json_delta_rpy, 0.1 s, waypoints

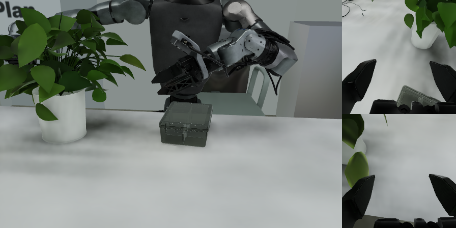R 141 -484 113, 72 15 -68, 18 -98 -2, 82. L 267 -38 150, 27 -87 -41, -95 -30 1, 82. Camera 887 57 327, -93 -10 -36, -11 99 1

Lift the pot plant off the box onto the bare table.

{"right": {"position": {"x": -6.3, "y": -11.5, "z": 2.8}, "rotation": {"roll": -1.1, "pitch": 1.0, "yaw": -3.4}}, "left": {"position": {"x": 13.5, "y": 26.4, "z": -14.2}, "rotation": {"roll": 3.8, "pitch": 1.3, "yaw": 3.7}}}
